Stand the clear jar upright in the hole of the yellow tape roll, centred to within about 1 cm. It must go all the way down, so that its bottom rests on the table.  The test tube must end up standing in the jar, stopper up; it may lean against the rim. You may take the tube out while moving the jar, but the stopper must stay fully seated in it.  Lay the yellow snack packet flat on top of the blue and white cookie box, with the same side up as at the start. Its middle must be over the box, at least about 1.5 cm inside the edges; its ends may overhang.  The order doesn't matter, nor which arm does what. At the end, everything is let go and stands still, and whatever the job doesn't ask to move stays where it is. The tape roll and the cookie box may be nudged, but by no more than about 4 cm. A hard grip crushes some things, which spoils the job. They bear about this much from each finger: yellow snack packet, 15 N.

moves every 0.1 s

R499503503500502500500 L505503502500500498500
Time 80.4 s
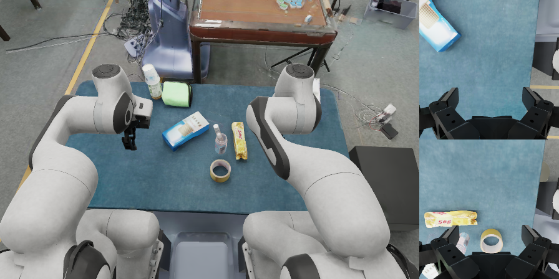C559 R558698371500600499501499400085e558614253 L435700371499600499498499400085e433614254

R497505506500505500500 L509506504500500496500
R494511512500510500500 L522514510501499490500
R491517518500514500500 L533522515501498484500
R491518516499512500500 L530523513500499486500
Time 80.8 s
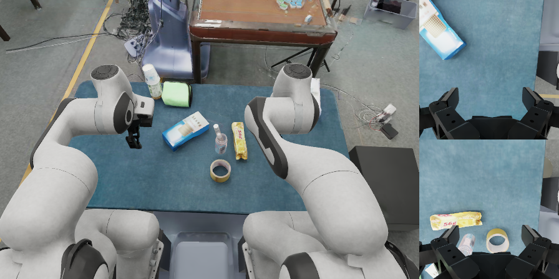C559 R558698373501600501494501400085e558614253 L439700373505600502500502400085e433614254

R490523519498514501500 L532528514499500485500
R490525522497516501500 L535529516499500483500
R489526525498518502500 L538531518499500481500
R489527527497520502500 L540533519499500481500
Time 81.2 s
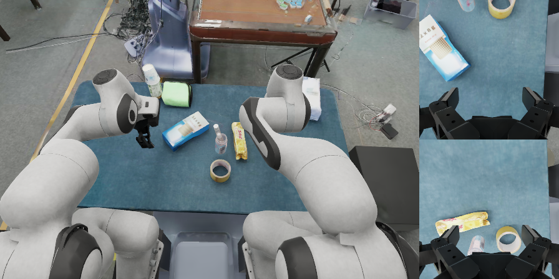C559 R555704378502600502478502402085e556611261 L450707378523597502502502400085e429611262

R488526528497520502500 L540534519499499481500
R488526529497520501500 L540534519500499481500
R487525529498520501500 L540534519500499481500
R486526530498520502500 L540534519500499481500
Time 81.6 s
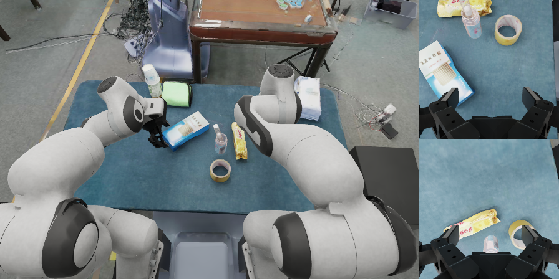C559 R552710385502600501460502408085e555608271 L462714383542591504504502400085e427608272

R486526529498520502500 L539533519500499482500
R487526529498520502500 L538534520500499482500
R487526529498520502500 L538534521500499483500
R487526529498520502500 L537533523500499483500
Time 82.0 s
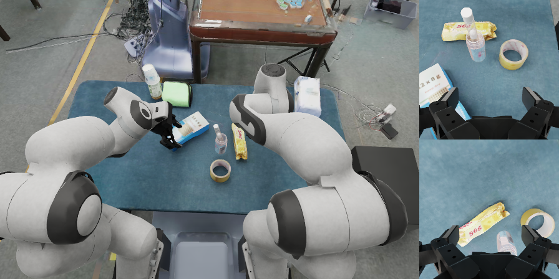C559 R549716392502600501443502418085e554607281 L475722386559580505506502400085e427607285

R487526529498520502500 L537533525500499483500
R486527530498520502500 L538533527501499484500
R487527529498519502500 L537533526501500484500
R487528531498520502500 L539534524500500486500
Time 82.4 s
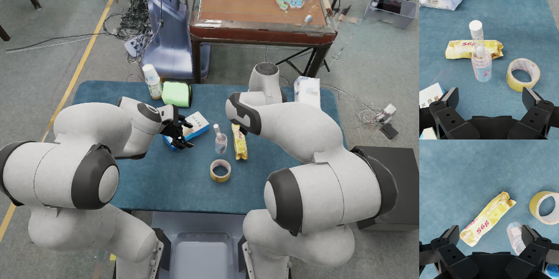C559 R546721397501600501430502428085e554606290 L484728391571570507508502400085e432607298

R487530532498522501500 L540534523500500487500
R489527530498519501500 L534530520500500489500
R489531531498521500500 L535530516500501492500
R489534533499523500500 L535530514500501494500
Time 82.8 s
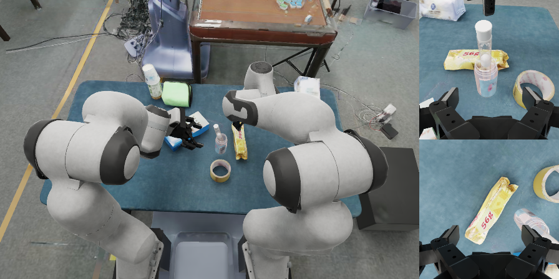C559 R542728405500600501415500447085e555607302 L495736395579561507509500400085e440610313

R490538531499525500500 L534528511500501496500
R491541528499525500500 L532526509
R494533520498518500500 L523520507
R496532516498516499500 L516515506
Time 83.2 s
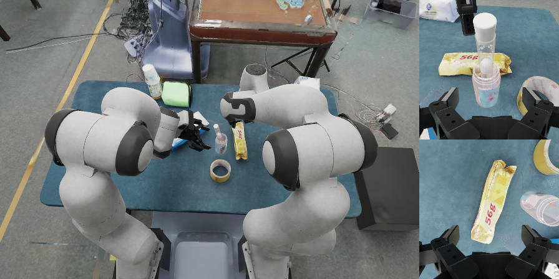C559 R539737411499600500405499467085e556610313 L503742396580560506508500400085e445613319

R497528513499515499500 L511512506
R498524511500513499500 L508510505
R498523508500512499500 L507508504
R498522506500510499500 L506508503
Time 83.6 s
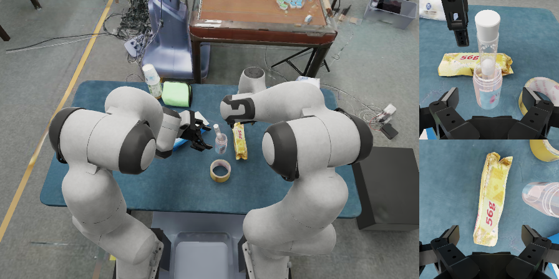C559 R539742413499600500402499480085e556612318 L504742397580559506508500400085e446613320

R499520506500509499500 L506508503
R499518505500507499500 L506508503
R500517505499507499500 L506508503
R500517504499507499500 L506508503
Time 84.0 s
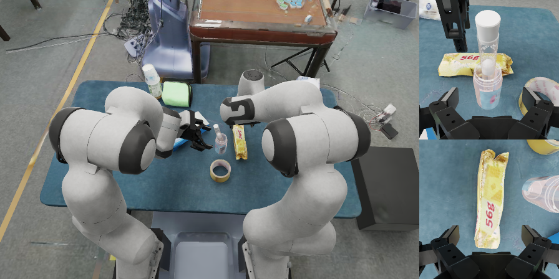C559 R539746413499600500401499488085e557613321 L504742397580559506508500400085e446613320

R500517504500506499500 L506508503
R500516505500505499500 L505508502
R500515505500504499500 L503506502
R500513504 L502503501
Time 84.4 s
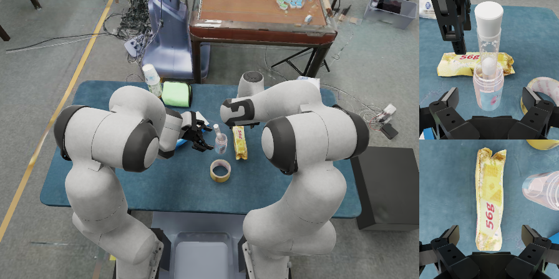C559 R539747414499600500400499492085e557613322 L506745397580559507508500400085e447614322

R500511504
R500509504 L500497500
R500509504 L500496500
R499508503 L499496499
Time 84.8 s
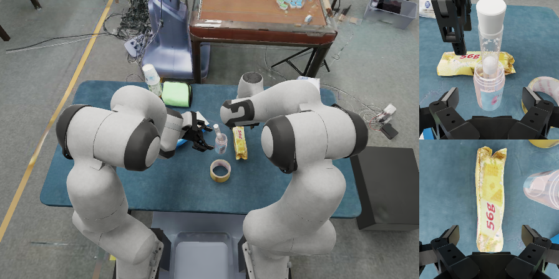C559 R539749414500600500400500494085e557614323 L506745398580559506508500400085e448615323

R499506503 L499496499
R499504503 L499496499
R500502503 L499496499
R500502502 L499496499
R500502502 L499496499
R500502502 L499497499
R500502502 L499497499
R500502502 L499497499
R500502501 L498497499
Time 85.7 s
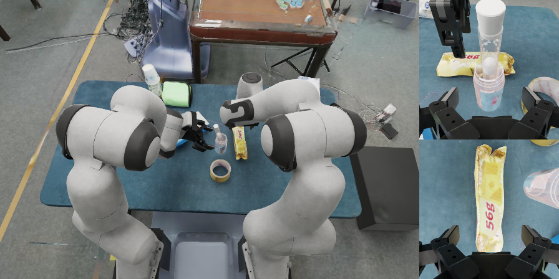C559 R539750414500600500400500494085e557614324 L506745398580559506508500400085e448615323

R500502501 L498497499
L498497499
L498497499
L498497499
L498497499
R500506501 L498497499
R500511500 L499497499
R500522500 L499497499
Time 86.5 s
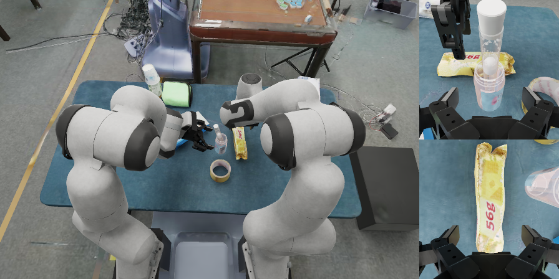C559 R539751415500600500400500494085e557615325 L506745398581559506508500400085e448615323

R500531500 L499497499
R500537500 L499498499
R500539500 L499498498
R500535501 L499498498
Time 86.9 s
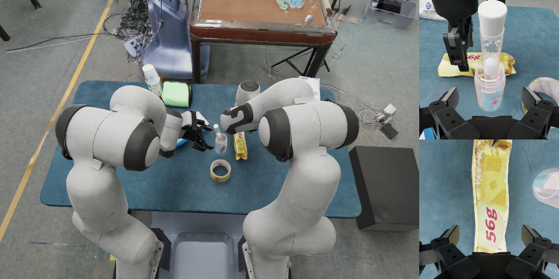C559 R539762414500600500400500494085e557619332 L506745398581559507508500400085e448615323

R500529502 L499498498
R499519503 L499498498
R499511503 L499499498
R499504503 L499499498
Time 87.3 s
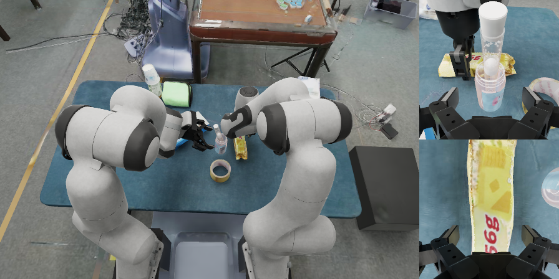C559 R539769415500600499400500494085e557623338 L506745398581559507508500400085e447615323

R500500502 L500499498
R500499502501500500467 L500500497
R500498501501500500467e494499498 L500500497
R500499501500500500470e493499498 L500500497
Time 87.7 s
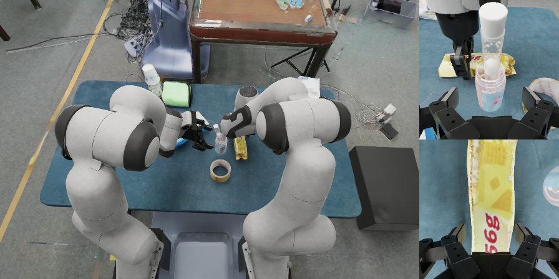C559 R539769415501600500400501494061e557623338 L506744398581559507508500400085e447615323

R500499500500500500484 L500500497
R498498499 L503503498
R499499499 L506505499
R499499499 L513511501
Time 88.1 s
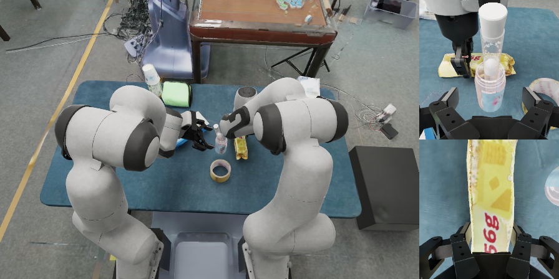C559 R539769415502600500400502493052e555623338 L506744398581558507509500400085e448615323

R499499499 L521517502
R499494499 L526523503
R499489499 L528529504
R499474499 L526532507499501503500
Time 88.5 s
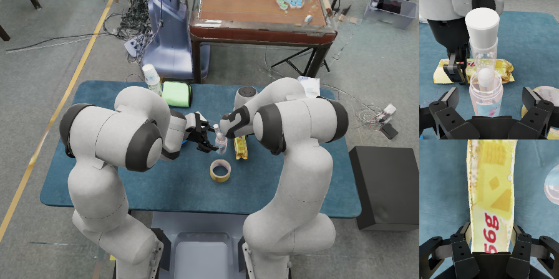C559 R539769416501600500400501494052e555623338 L512745397582556507509500400085e449615324

R499459498 L523532510499500504500
R499460496 L517528511500500504500
R499450496499496502500 L512524510500500504500
R498445496499493502500 L509521509500500504500
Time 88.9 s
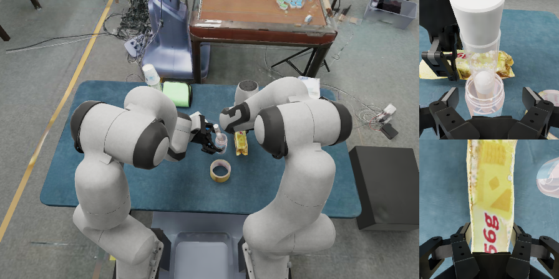C559 R539761418501600500400501494052e555620334 L516749397582556507508500400085e452618327

R499449496499492502500 L507518509500500504500
R499454501499486501500 L507517508500500504500
R500461505499480501500 L507517508500500504500
R499470509499476502500 L507518507500500504460
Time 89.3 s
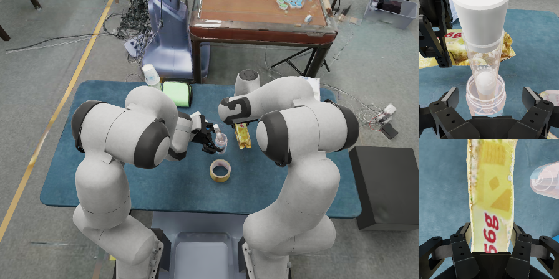C559 R538750420502600501402502480052e555617328 L516749398582556507508500400085e453618327

R499477512499474502500 L507518507500500503460
R499482513498474502500 L507518507500500503460
R498486513498474502500 L507518507500500504471
R497490514498475501500 L506517507500500504485
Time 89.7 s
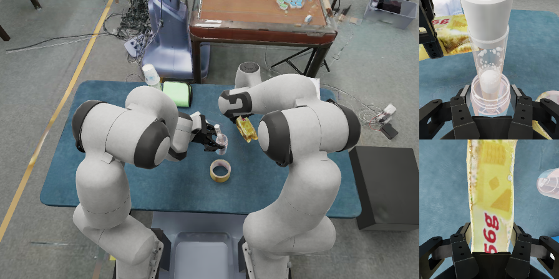C559 R538745425501600502410502456052e556617328 L516749398582556507509500400051e453618327

R497494515498476501500 L506518506499500504489
R497496513498479501500 L506518506499500504489
R499497511498482501500 L506518506499500504489
R500497508498487501500 L505512504499500504490
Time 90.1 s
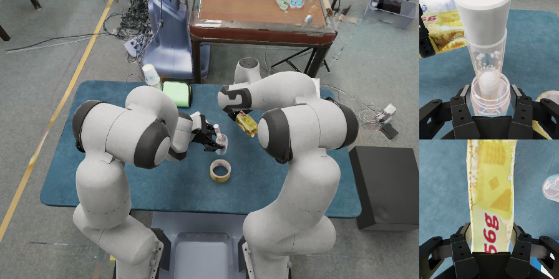C559 R537745429500600501419501441052e556618330 L516749398582556507509500400051e453618327

R502497505498490500500 L504506501499500504490
R502496503498493500500 L502491498499500503490
R502496501499495500500 L499477495499500503490
R502496500499496500500 L498472494499500503490
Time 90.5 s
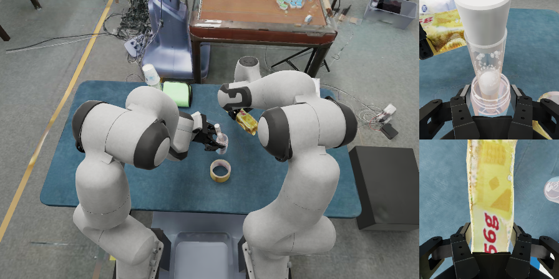C559 R537745430500600501423501437052e556619332 L517748398582557508509501400051e452617326

R503496499499496500500 L499458492
R503496499499496500500 L499449489
R503496499499497500500 L498447488
R503496499499497500500 L498449478
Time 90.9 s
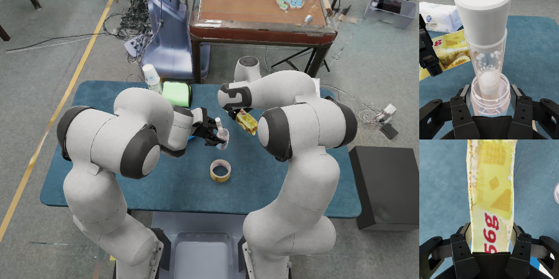C559 R537745430500600501423501436052e556619332 L517738399581557508509502400051e449614320

R503496499499497500500 L499453468
R503496499499497500500 L499460463498500502490
R503496499499497500500 L500471454498501502490
R502496499499497500500 L499479448498501502490
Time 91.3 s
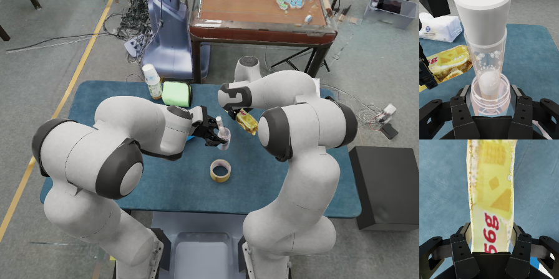C559 R537745430500600501423500436052e557619332 L518726391582557508508502400051e442609307

R503496499 L499486447498500503490
R502497499 L499491446498500502490
R501498499 L500492446
R501498498 L500493453
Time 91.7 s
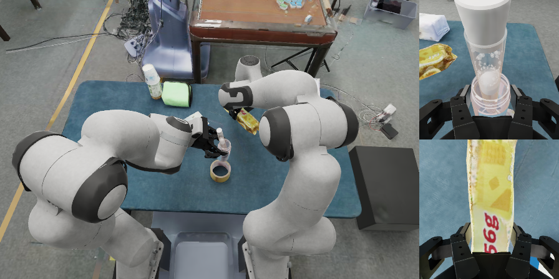C559 R537744430500600500424500435052e557619332 L517726378581558506507501400051e438607298

R501498498 L499503466
R501498498 L498510479
R501498498 L498516489
R501498498 L499516495
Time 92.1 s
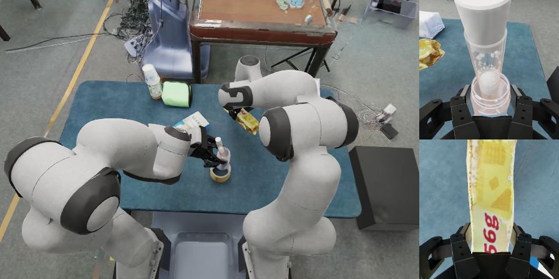C559 R537744430500600500424500435052e557619332 L516729369581558507508500400051e436606294

R501498499 L501517498
R501498499 L502517500
R501498499 L503517501
R501498499 L504516501
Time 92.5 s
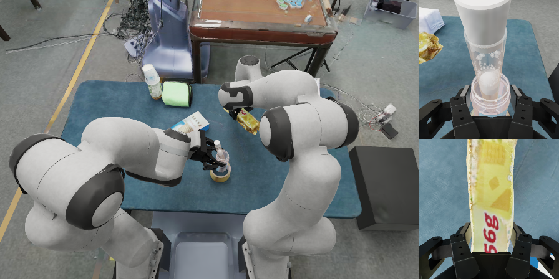C559 R537744430500600500425500434052e557619332 L516732368581558507509501400051e437606296

R500498499 L505515502
R500498499 L505511503
R500498499 L506510503
R501498499 L507510504
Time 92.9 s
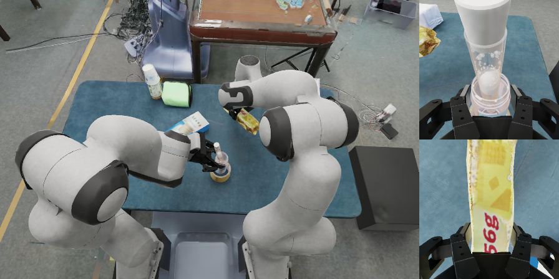C559 R537744430500600500425500434052e557619332 L515735368580559507509501400051e438607298

R501498499 L507507505
R501498500 L508506505
R501498500 L508503505
R500498499 L508502505
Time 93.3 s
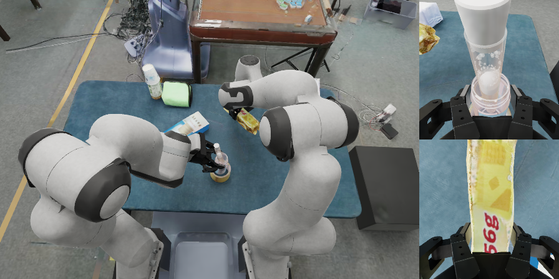C559 R537744430500600500425500434052e557619332 L515737368580559507509501400051e439607299

L508502505
L507502504
L507502504
L507502504
L507502504
L507502504
L507502504
L505502503
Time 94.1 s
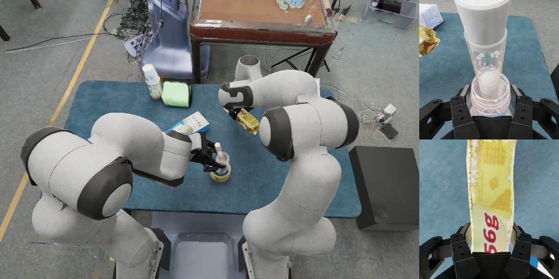C559 R537744430500600500425500434052e557619332 L516737369581559507508500400051e440607300

L503502502
L502501501
hold
hold
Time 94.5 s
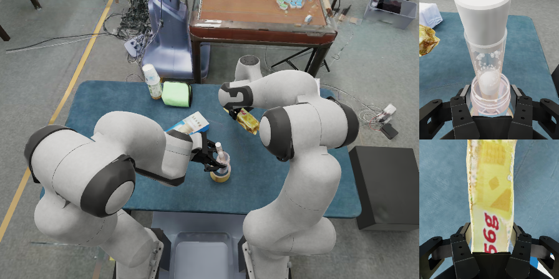C559 R537744430500600500425500434052e557619332 L517737369581559507508500400051e441607301

hold
hold
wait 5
R495501498500498500500 L498504501
R490501498500495500500 L496509503
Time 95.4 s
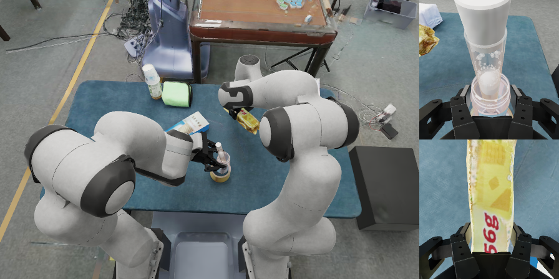C559 R537744430500600500425500434052e557618332 L517737369581559507508500400051e441607301

R476501496500490500500 L496517502
R465501495500485500500 L496525502
R455501494500482500500 L496527503
R450502494500480500500 L496527504
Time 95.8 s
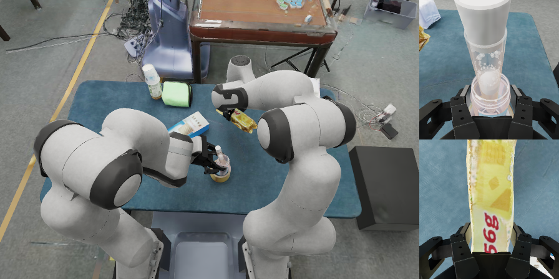C559 R527743428500600500436500423052e555618331 L517743368581559507508501400051e444609306

R454502496500481500500 L496523505
R455503498499481500500 L496517505
R455504501499481500500 L497512505
R457505503499482500500 L497507504
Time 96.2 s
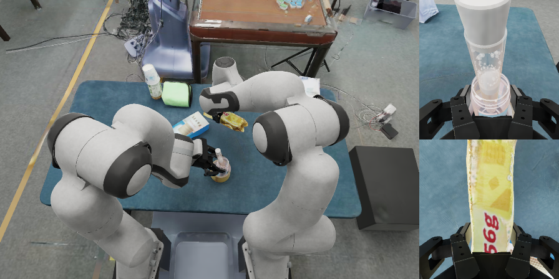C559 R516742426501600500450501413052e553618331 L517748368581559506507500400051e447610311

R454507504499482501500 L496504504
R451509505499481501500 L496502504
R453510506499482501500 L496502504
R451511506499482501500 L496501503500499500534
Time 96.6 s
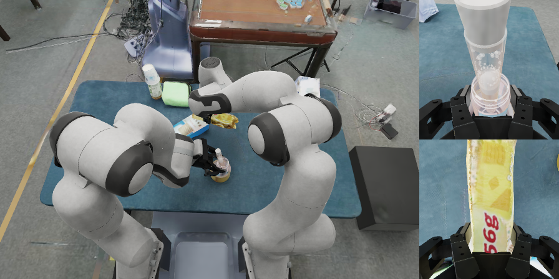C559 R502741424501600501470501405052e550620332 L517749369581559506507500400051e448611312

R449511505499481501500 L496501503500499500534
R452511505498482501500 L496501503500499500534
R449511505498482501500 L495502502500499500524
R448511505498481501500 L495503501500499500512
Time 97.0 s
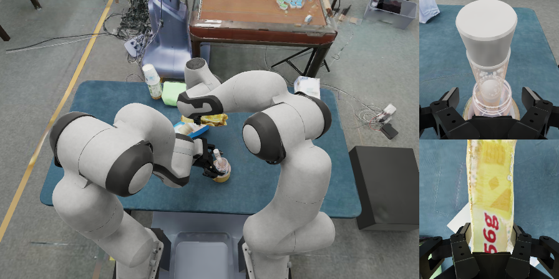C559 R491741423501600501486501401052e547622335 L517748369581559507508501400084e448611312

R454511506499483501500 L495503501
R453513505499483501500 L494504500
R452516505498483501500 L494504500
R460526505498486501500 L490503499
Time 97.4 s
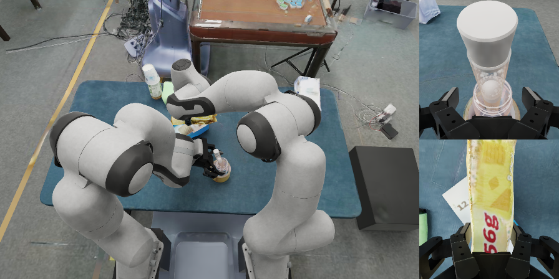C559 R479741422501600501505501400052e543625338 L517748369581558507508501400084e448611312

R467536507498490501500 L485501499
R478542508498495501500 L472497496
R486544509498497502500 L459492493
R489537511 L449488489
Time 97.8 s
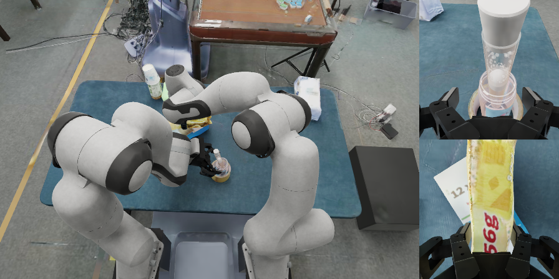C559 R473750421502600499514499401052e541630343 L512749371580559508509501400084e446610312

R491529511e489519515 L445481485
R491520511e489514510 L453479484
R490514510 L464479482
R488510508501501502533 L478483482
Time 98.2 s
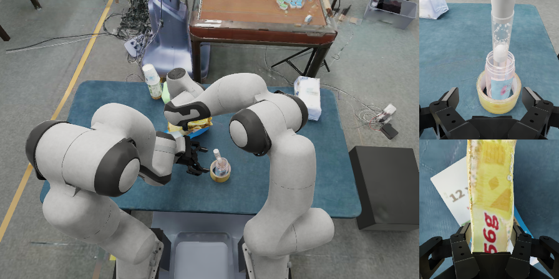C559 R473754422502600500514499401052e540632345 L501746372580559509509503400084e441609308

R488510507500501502533 L488488483497501500500
R489510506500501502531 L493491485496501500500
R490511506500501502519 L494493486496501500500
R491511506499501502507 L494494487496501500500
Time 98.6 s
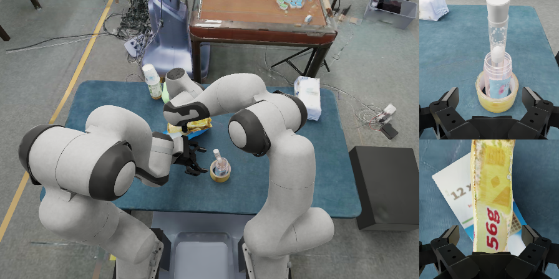C559 R473753423502600500515500401085e539632345 L500745371581558509509503400084e439608306

R491511506 L493494487496501501500
R491507506 L493495487497501501500
R491502506 L493495488497501501500
R491489505 L493494488497501501500
